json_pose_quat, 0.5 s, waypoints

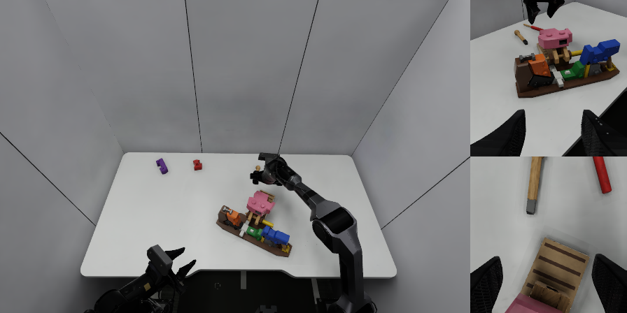R 466 -89 124, 37 2 -93, -3 -100 -4, 70. L 124 185 220, 65 -62 -44, -69 -73 0, 43. Camera -101 59 970, 63 -2 -77, 0 -100 2
{"right": {"position": [0.466, -0.089, 0.124], "rotation": [0.015, -0.982, 0.019, -0.188], "gripper": 0.070}, "left": {"position": [0.124, 0.185, 0.220], "rotation": [0.196, 0.789, -0.313, 0.491], "gripper": 0.043}}

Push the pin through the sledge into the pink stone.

{"right": {"position": [0.582, -0.168, 0.064], "rotation": [0.012, -0.961, -0.103, -0.257]}, "left": {"rotation": [0.196, 0.788, -0.313, 0.492]}}
